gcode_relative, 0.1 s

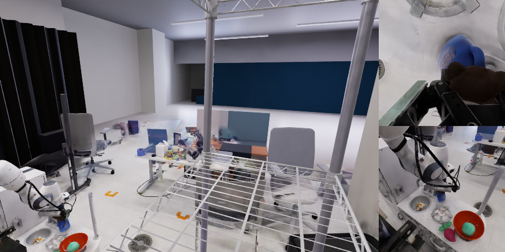R 689 50 83, 13 8 -99, -48 88 1, 48. Camera -11 -1322 1120, 87 42 -25, 44 -90 0

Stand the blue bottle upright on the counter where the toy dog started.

G91 G1 X-0.1 Y-0.2 Z16.9 A0.0 B0.0 C0.0 S8.2
